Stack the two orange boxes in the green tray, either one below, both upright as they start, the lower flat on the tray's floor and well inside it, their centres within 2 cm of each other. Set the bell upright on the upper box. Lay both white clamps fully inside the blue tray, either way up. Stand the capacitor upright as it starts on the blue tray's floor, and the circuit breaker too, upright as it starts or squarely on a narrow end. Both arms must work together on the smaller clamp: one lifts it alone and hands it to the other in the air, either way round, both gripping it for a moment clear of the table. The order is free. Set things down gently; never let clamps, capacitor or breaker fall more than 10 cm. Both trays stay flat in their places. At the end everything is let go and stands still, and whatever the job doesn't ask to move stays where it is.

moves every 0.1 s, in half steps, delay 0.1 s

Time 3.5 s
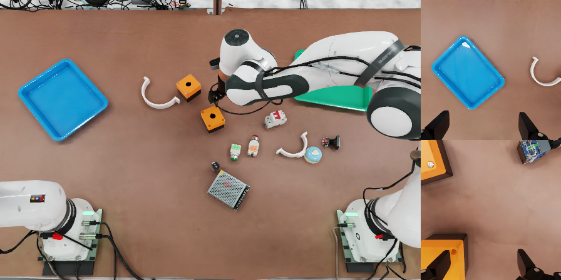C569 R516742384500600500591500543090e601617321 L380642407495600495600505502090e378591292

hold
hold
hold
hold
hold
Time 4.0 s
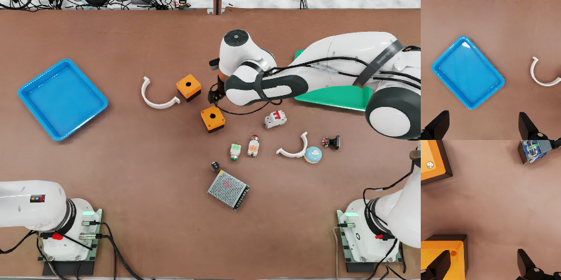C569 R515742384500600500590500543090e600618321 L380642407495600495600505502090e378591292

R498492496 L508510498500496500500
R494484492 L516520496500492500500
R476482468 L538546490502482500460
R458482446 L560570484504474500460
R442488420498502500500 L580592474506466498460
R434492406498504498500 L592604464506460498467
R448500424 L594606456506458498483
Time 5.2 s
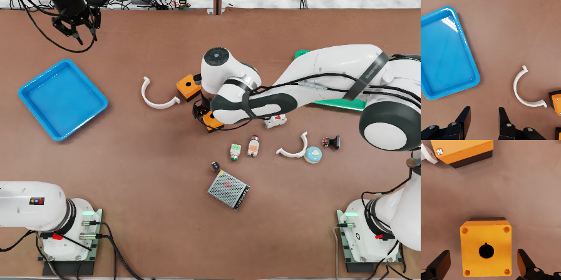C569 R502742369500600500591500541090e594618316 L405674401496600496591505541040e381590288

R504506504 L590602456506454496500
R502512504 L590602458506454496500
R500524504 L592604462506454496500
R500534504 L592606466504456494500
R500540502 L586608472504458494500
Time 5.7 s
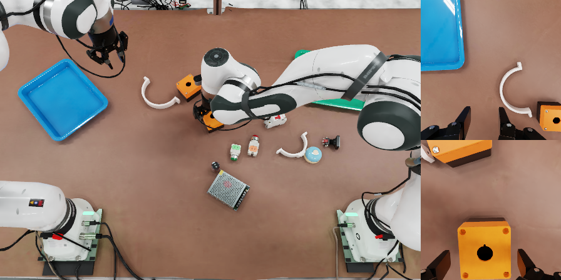C569 R502744369501600500591499541090e594619317 L421695394497600499575503566040e383590289

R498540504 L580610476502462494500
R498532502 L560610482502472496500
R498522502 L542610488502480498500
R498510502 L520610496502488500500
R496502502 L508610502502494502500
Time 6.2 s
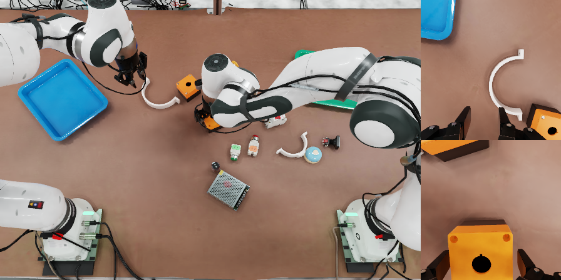C569 R503750369502600499591499541090e592622319 L434716390501600499561500579040e386593297

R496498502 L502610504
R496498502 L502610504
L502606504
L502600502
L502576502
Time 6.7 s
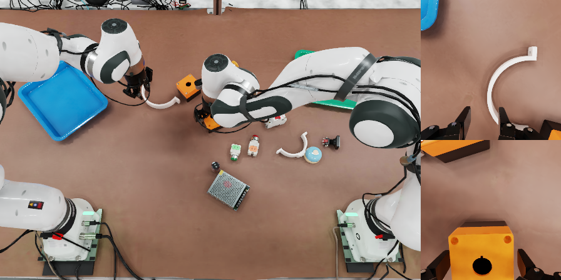C569 R502750369501600500591499541090e592622319 L434737390501600499560501580040e387598310

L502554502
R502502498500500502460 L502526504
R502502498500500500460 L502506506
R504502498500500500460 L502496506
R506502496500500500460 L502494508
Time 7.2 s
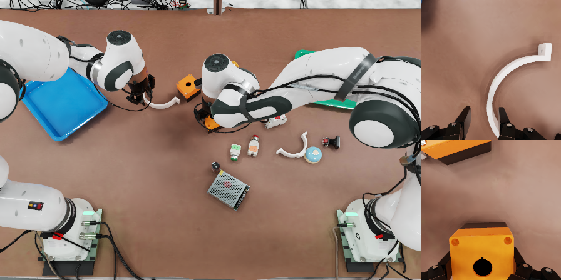C569 R502750370500600500591500541073e592622319 L434746389501600498560501580040e388602317

R506494496500500500460 L502494506
R506484496500500500460 L502494506
R522456502500504500490 L502494504
R538428508 L500496502
R584412524500512500490 L498496500
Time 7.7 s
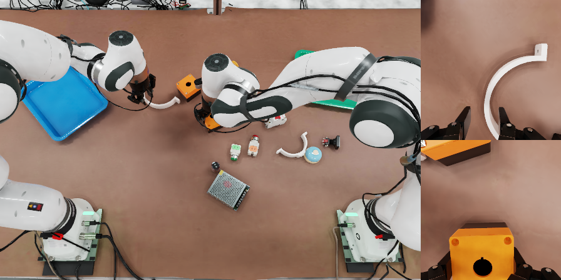C569 R502749370500600501592500540073e593621319 L435746390500600500560500580040e388602317

R628406532498516498490 L496498500
R670424536496520498490 L496498498
R694444535494522498490 L498498498
R702464535494522500490
R698476535496522502490
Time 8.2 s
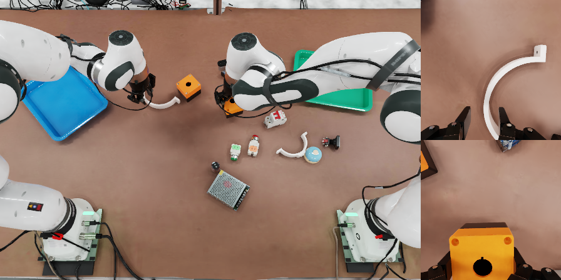C569 R521739381501600502595498530073e603612317 L435746390500600500559500580040e388602317

R690482535496522504490
R684482535498524504490
R680480539498524504490 L498500496
R678478541498522506490 L498500496
R676478541498522506490 L498500496
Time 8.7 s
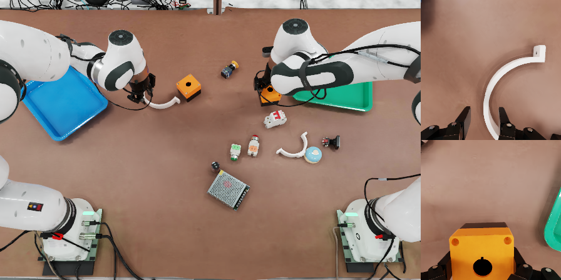C569 R558739393503600501599497514073e617604315 L435745391500600500559500580040e388602316

R676478543500522506490 L498500496
R672478543500522506490
R670480544500522506490
R666492546500524506490
R666504550500524506490
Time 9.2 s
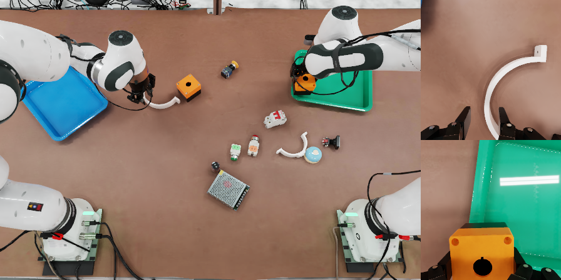C569 R598739406503600500600497496073e627602316 L434745390500600500559500580040e388602316

R654522548500522506490
R642542550500520506490
R602544544500514506490
R568540542500510506490
R526524534500504508490
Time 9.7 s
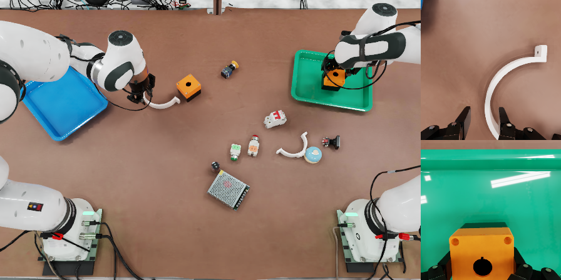C569 R628743413503600500598497482073e634604319 L434745390500600500560500580040e388602316

R500508526500500508490
R490496518500498506490
R488490514500498506490
R488490512500498506490
R488492510500498506490
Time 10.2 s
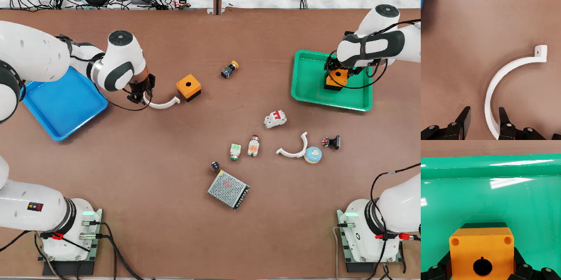C569 R632747416502600500598498480073e636607323 L434745390500600500560500580040e388602316

R490494506
R492496502
R494498498
R496500498
hold
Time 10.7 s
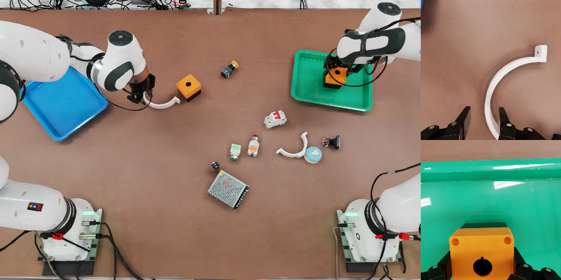C569 R631746417500600501598500480073e636607323 L434745390500600500560500580040e388602316

hold
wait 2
R504506504 L502514502
R504508506 L504528504
R504514508 L504550504
R504518508 L506570506
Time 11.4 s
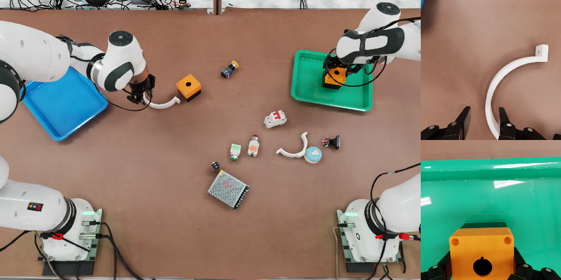C569 R630746417500600500598500480073e635607324 L434746390500600500560500580040e388602316

R504518506 L506572508
R504514506 L506566506
R504508506 L506548508
R504504506 L508528512
R504500506 L508516514
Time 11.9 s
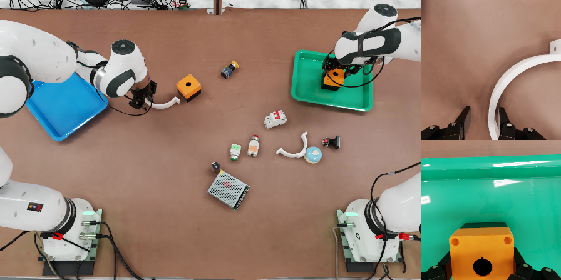C569 R631749417500600499598500480073e635609326 L434755388500600499560501580040e389605322

R504500506 L508510516
R504500506502500500516 L508510516
R504502504502500500516 L508510516
R502494502502500500516 L508510514
R502486500500500500512 L506510510
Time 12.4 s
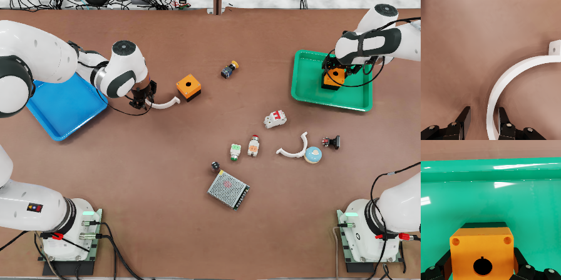C569 R631749418500600500598500480083e635609326 L434755389500600500560500580040e390606322

R500462498 L504510506500500500460
R500440496 L502508504500500500460
R492432490 L500504502500500500461
R482432484498498500500 L500500500500500500477
R446448476500492502500 L498498498500500500489
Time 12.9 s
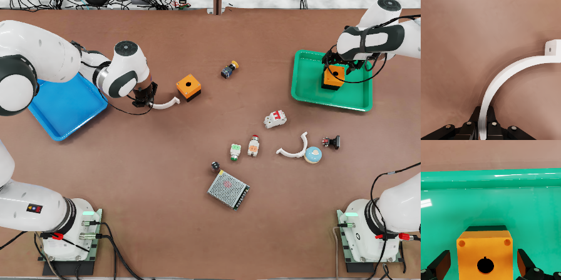C569 R631743421500600501598501481089e635608324 L435757390500600500560500580011e390607324

R410466470500486502500 L498498498500500500489
R364482462502478504500 L498488498500500500489
R334490456504474504500 L498480498
R320492457506472504500 L482452504500504500490
R320492459508474504500 L466426506500508500490
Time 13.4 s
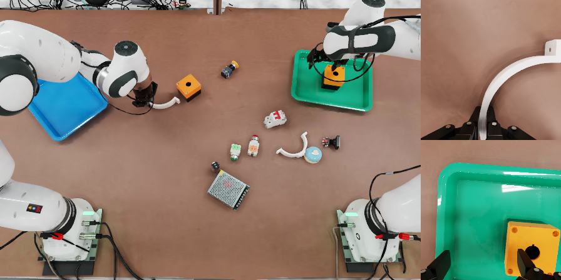C569 R613739420497600503600503491089e631606322 L435757391500600500560500580011e390607324

R324492461508474504500 L418410516498518500490
R330494464510474504500 L376404522496528500490
R332498470510474502500 L336424524496536498490
R330502476510474500500 L314448521496542498490
R328504485512474500500 L308472511494544498490
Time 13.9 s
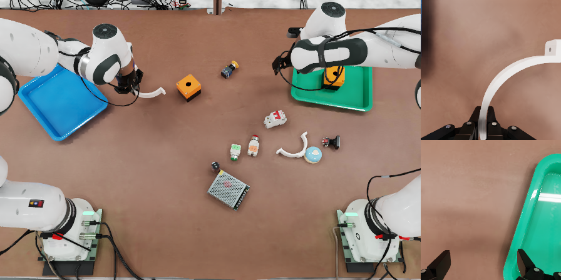C569 R574737414491599508599508513089e622606320 L417745400499600502571499571011e383602318

R324506491512472500500 L314486505494546498490
R322508495512472500500 L320490503494546496490
R320510497512472500500 L324488503494546496490
R318508499514474500500 L326488501494546496490
R318508499514474500500 L328486501496546496490
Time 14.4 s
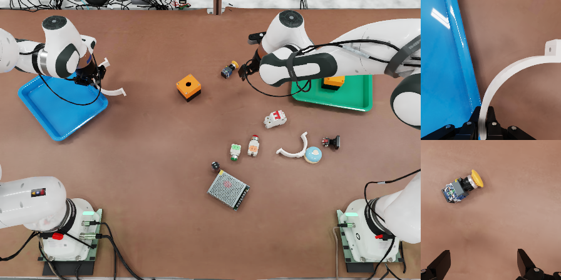C569 R539737410487598513594508534089e611612322 L378744405498600502588501547011e372601316

R316508501514474498500 L330486498496546494490
R316508501514474498500 L332488498496546494490
R316508501514474498500 L332492496494546494490
R318508503514476496500 L332498496494546492490
R330508504514478496500 L348508496494544492490
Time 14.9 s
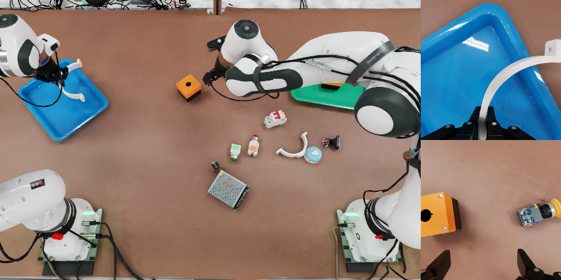C569 R503737406482597519585506552089e597623324 L342742406496600502598504520011e361602315

R340506508514480496500 L364518496496540490490
R380512514512486496500 L410540498496530490490
R416516520510490496500 L448558500498520490490
R458522524508496496500 L484556504498512492490
R486524526506500496500 L502548510500508492490
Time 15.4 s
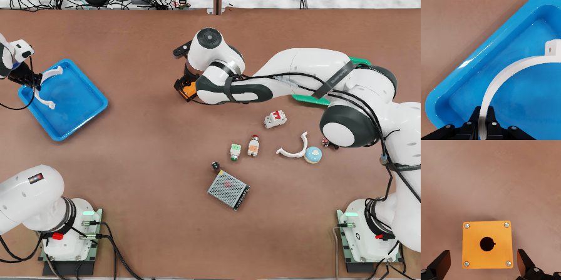C569 R477739403478595521578503563089e585638325 L318747404497600500600503501011e352606318

R502516524506500494500 L506526510500506494490
R506506520504500494500 L504510508502506496490
R504498516504500494500 L504498508502506496490
R504494512504500494500 L504492506502506498490
R506494510504502494500 L504492504502506498490
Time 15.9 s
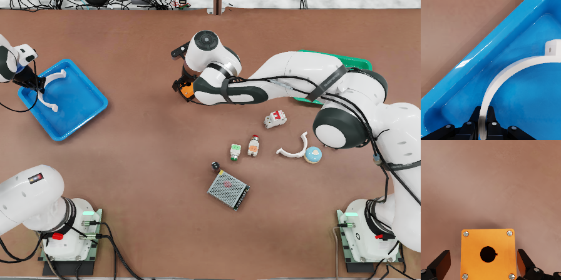C569 R476742405478595522577503563089e583643325 L318753404499600499600501500011e349610321

R506498510504502494500 L504494502
R504498508 L504494500
R502500506 L504494500
L504494500
L504496500
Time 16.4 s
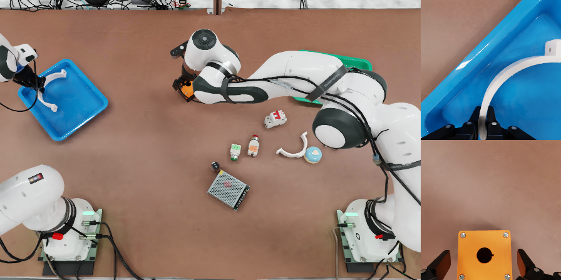C569 R476741406481595524577500564089e583643326 L318753405499600500600501497011e349610321

L504496498
L504496498
L502496498
L502496498
L502498496
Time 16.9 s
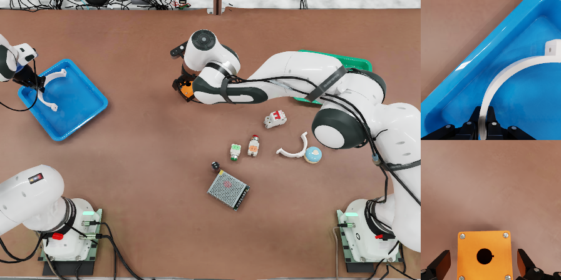C569 R476742407481595524578500563089e583644326 L318752405500600500600500497011e349609321

L502500496
L502500494
L502500494
R500506500 L502506494
R498514500 L500510496
R498526500 L500516496
R496538500500498502500 L500522500
R496542502 L498524502
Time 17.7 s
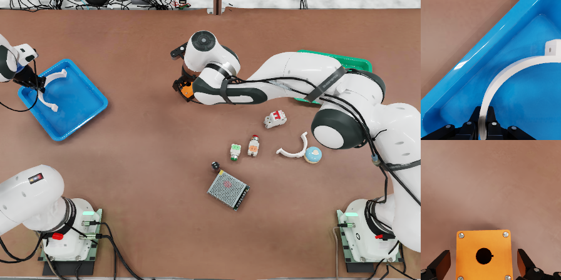C569 R477743406482595524578499563089e582644326 L319753405500600500600500497011e349609321

R494542506 L496526504
R494532506 L496524506
R494522506 L494520506
R494510504 L494518506
R492502504 L494516506
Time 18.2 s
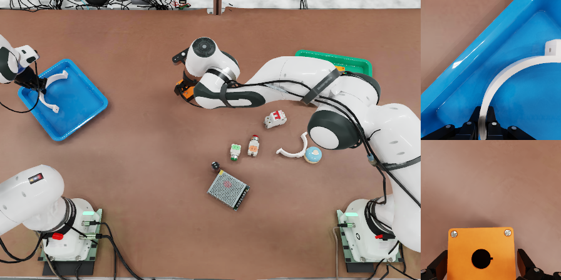C569 R477750406482596523578500563089e582647326 L319754404500600500600500497011e349610321

R492498504 L494514506500498500529
R494498504 L494512504500500500529
R494500504 L494498506500500500529
R494500504 L494484506500500500519
R496502504 L494454506500500500506
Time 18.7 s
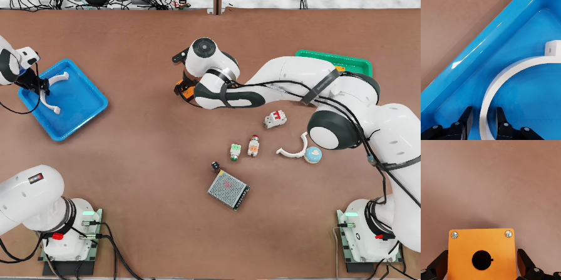C569 R477750406481595523578500563089e581648326 L319756404500600500600500497037e349610322

L496428502
R500504500500498500460 L518410496
R500504500500498500460 L542400492496498498500
R500502500500500500460 L596416488496494498500
R500500500500500500460 L640438482496490498500
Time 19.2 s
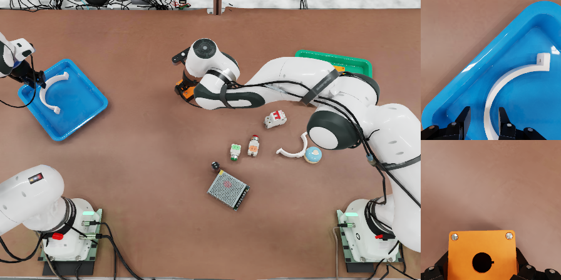C569 R476750406480595524578500563078e581648326 L319748407499600502600501498040e350608319

R500492500500500500460 L684464473496486500520
R500484500500500500460 L708478469494484500520
R514462500500498500490 L712484465496482500519
R528440502500496500490 L706484465498482500507
R572414504498490498490 L696484461500480502500
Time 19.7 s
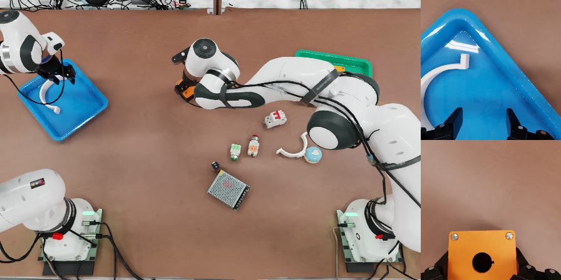C569 R476749407480595524577500563078e583647327 L354742407501600500600499504060e363602316

R616396502496486498490 L690484459500480502500
R662392494494482496490 L684484453500480502500
R692392481492478498490 L680484449500482502500
R706410467492476498490 L676484441500482504500
R710428457490476498490 L672484435502482504500
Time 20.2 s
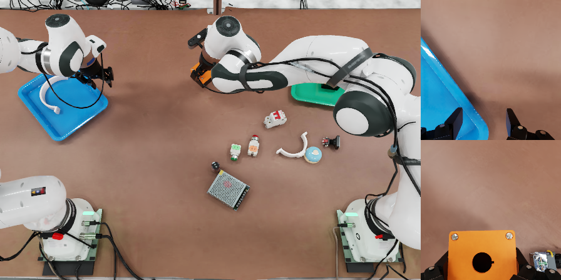C569 R496734415479595524571498570078e594631328 L393742402502600499599498515060e374600314

R708456453492476498490 L666486426502482504500
R700474453492476498490 L662486420502482504500
R694486455494476500490 L654486412502482506500
R690488459494476500490 L650484406502484506500
R688488463496476502490 L646484398504484506500
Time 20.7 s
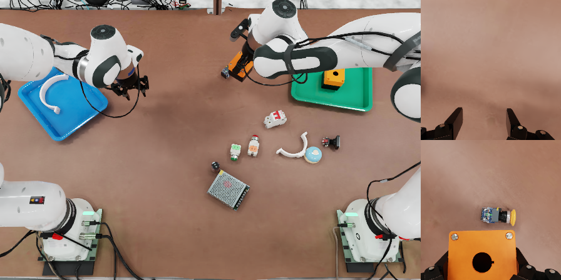C569 R533728417477596519559498581078e616613326 L429742389503600498597498525060e384599312

R686484465496476502490 L642486392504484506500
R684484467498476502490 L636486384504484508500
R682482467498476502490 L632486378506484508500
R678484467498476500490 L630488372506484506500
R676484467498476500490 L628488366504484506500
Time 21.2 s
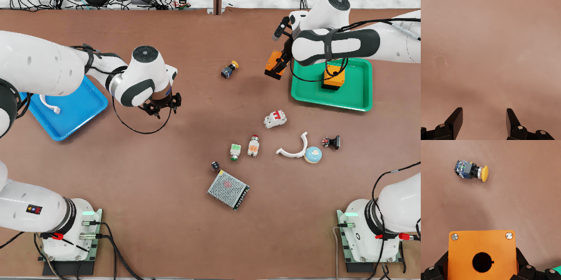C569 R565728419474595515547499588078e631606322 L457741371503600498594498534060e393599309

R672484465496476500490 L626490362504484506500
R670482466496476502490 L626492360504484506500
R666482468496476502490 L628496358504484506500
R664482470496476504490 L632498358504484506500
R648482472496478504490 L622500368502486506500
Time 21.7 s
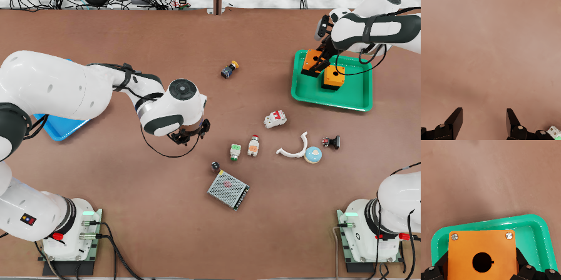C569 R605729421472596511531498595078e643603318 L487739340503600499590498544060e403599303

R634482474496480504490 L610502382502486506500
R594482478496486504490 L578508420502490506500
R558484482496488506490 L550514454502492506500
R516492484496492506490 L522522486502494506500
R492500484496496506490 L506526504502496506500
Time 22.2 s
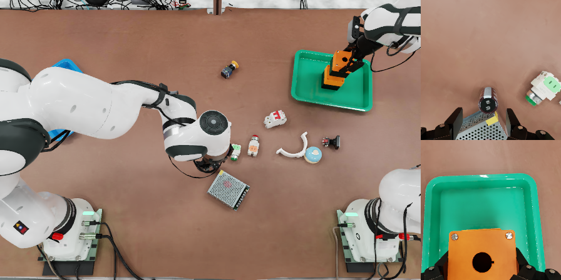C569 R631729420472596508521498598078e650603316 L505740318503600498587498549060e411602302

R482500484496498506490 L498520512504496506500
R482500486496498506490 L500512510504498506500
R482498486496498506490 L502502506506498504500
R482496486498498506490 L504498504506498504500
R482496486498498506490 L502496504506498504500
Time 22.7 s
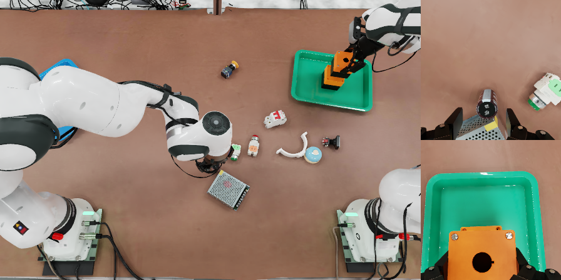C569 R631729419472596507521499598078e651603317 L505744319502600497587500550060e413604304

R482496486498498506490 L502496504506498504500
R484496486 L500498504504498504500
R488496488
R492496490
R498496492
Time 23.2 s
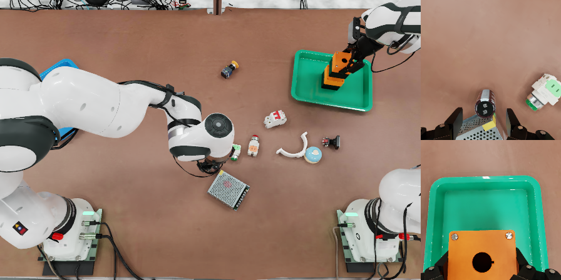C569 R630729419470595506520500598078e651603317 L505743319501600499586500551060e414604304

R500496494
R502496494
R504496494
R504496496
R504496496
R504496498
R504496498
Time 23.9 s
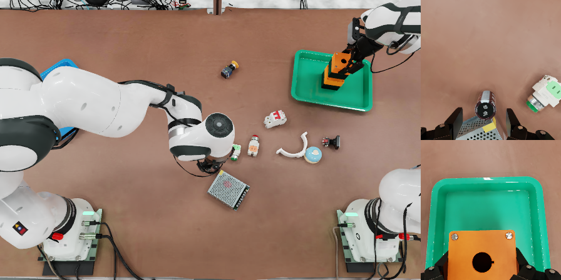C569 R629729418469595506519500598078e650603316 L505743320500600500586500551060e414605304

hold
hold
hold
hold
hold
hold
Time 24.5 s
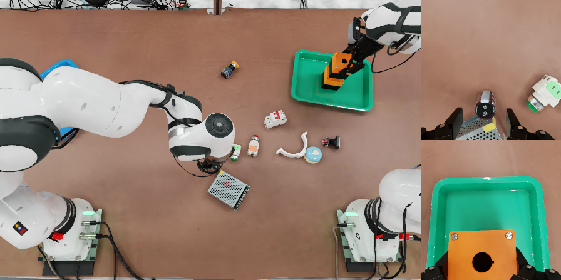C569 R629729417470595506520500598078e650602316 L505743320500600500586500551060e414605304

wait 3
R498506502 L502504500
R498510502 L504510500
R498518504 L504520500
R498524504 L504530500
R500524506 L504540500
R500524510 L508544500
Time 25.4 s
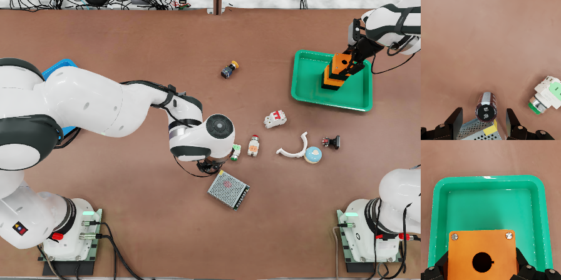C569 R629729416470595505520501598078e650602316 L504745320499600500586501551060e415606305

R500522514 L510542500
R500520516 L510538500
R500518516 L508528500
R500518516 L506518500
R500518516502500500514 L506510500
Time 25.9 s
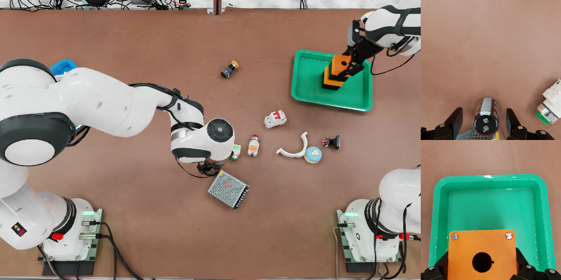C569 R629730416469595505520501598078e650602316 L504752319498600499586502551060e418609307

R500516514502500500512 L508504500
R500502512500500500512 L508502500
R500486510500500500508 L508502500
R500458508 L504502500
R500434504
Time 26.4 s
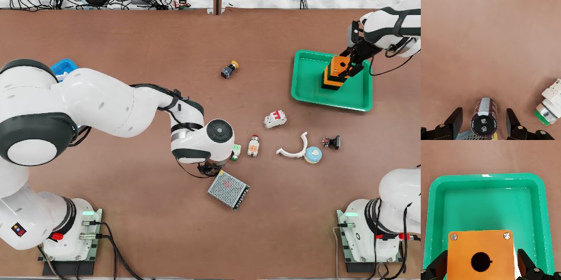C569 R629732417469595506520500598090e651603317 L505753319499600499586501551060e419609308

R494428490498500498500 L498504500500500500460
R490426476496500496500 L498504500500500500460
R474442438494504488500 L498504498500500500460
R458460406490506484500 L498502498500500500460
R440476364488510476500 L498500498500500500468
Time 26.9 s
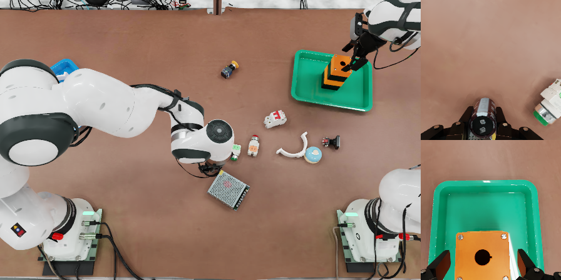C569 R628724418471595507519499598090e648600313 L505753320500600500586500551032e419609308

R436484334488510470500 L498500498500500500468
R441492312490512464500 L494492502500500500468
R451498302492512460500 L492484506
R461522292494512458500 L488458508
R467546288496512458500 L486432512
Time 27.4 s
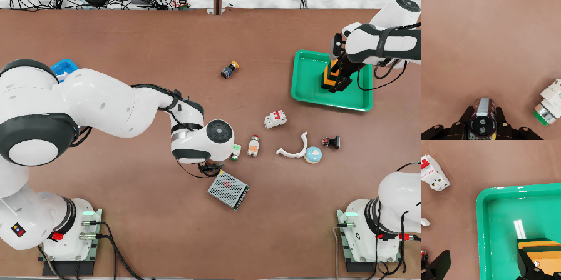C569 R614724394481598499523505597090e637593299 L505753320500600500586500551032e419609308

R473572282498512458500 L484406512
R477588278500512458500 L480390506
R483592286500510460500 L472400504
R489586296502510462500 L464420502
R502562346504508470500 L434448516
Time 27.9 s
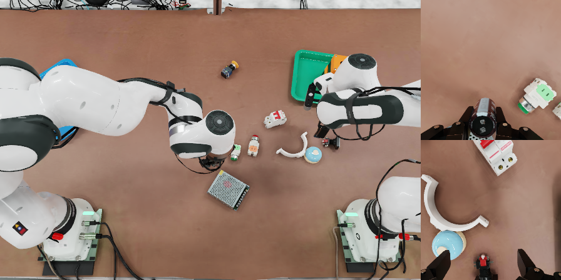C569 R602739355502600493530506595090e626591281 L507742322502600501585498552032e414605304

R510540392506506476500 L410470532494500504490
R520516448506504482500 L374482556494498504490
R524500482508502488500 L352484574496496502490
R524494500508502490500 L338482584498494500490
R524492504508502492500 L332478586498494498490
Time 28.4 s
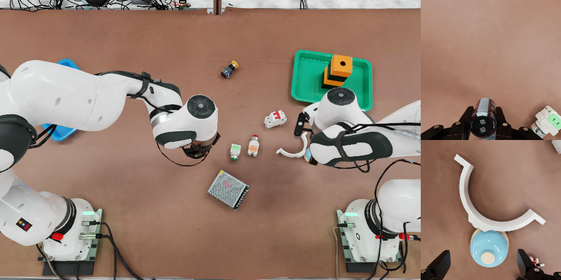C569 R598749332512599491533504594090e623591277 L490738332499600500584501554032e405599300

R524492504508502490500 L330478582500494498490
R524492504508502490500 L332476580500494498490
R522492502506500492500 L334478574500494498490
R518494502504500494500 L336480572500494498490
R510496500 L334480570500494496490
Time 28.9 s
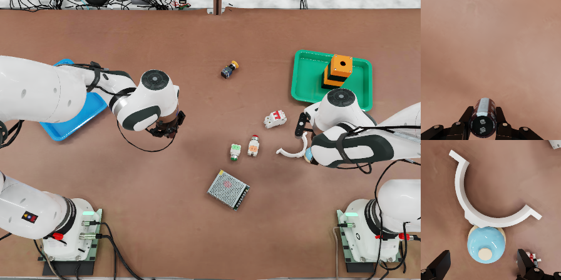C569 R600748333515599493534501594090e622591275 L460738351499600500581501559032e394594295

R504498498 L334482568500494496490
L332482564500494496490
L332482562500494496490
L334482558500494496490
L334484556502494496490
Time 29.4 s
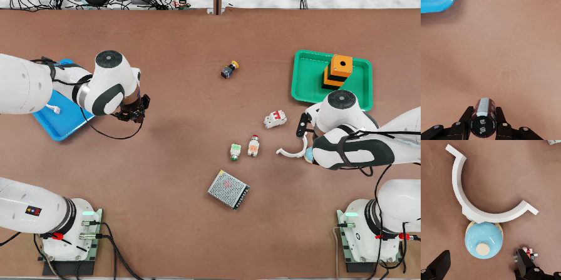C569 R602748333517598495534499594090e622591273 L430737365498600499578502563032e387592293

L334484554502494496490
L332486554500496496490
R496500500 L332488552500496496490
R496500500 L332490556500496496490
R496500502 L350506554
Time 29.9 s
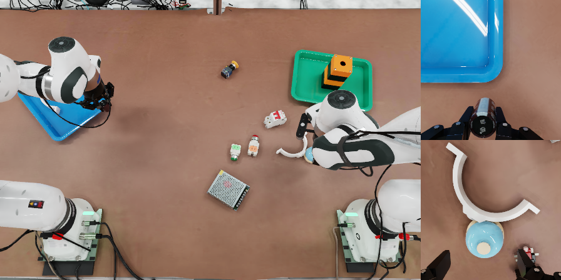C569 R602748333517598494534500594090e622591273 L393737378498600500574501567032e380591295

R494500502 L368526554500498496490
R494500502 L412554542
R494500502 L446576532
R496500502 L478570522
R496502500 L494556518
